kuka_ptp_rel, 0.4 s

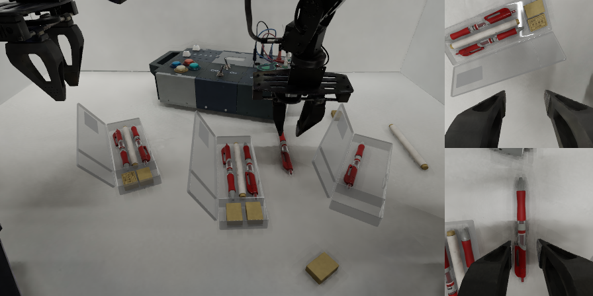R joints 34 16 37 -19 29 55, 309 -113 50, 20 -1 -98, -6 -100 -1, 26. L joints -14 -13 42 1 59 72, 247 231 172, 1 0 -100, -100 -4 -1, 39. Camera -104 13 312, 81 0 -59, -1 -100 0

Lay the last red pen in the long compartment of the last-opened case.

R: PTP_REL {A1 0.34, A2 3.64, A3 0.06, A4 -3.02, A5 -3.11, A6 3.09}
R: GRIP(27.6)
L: GRIP(39.4)
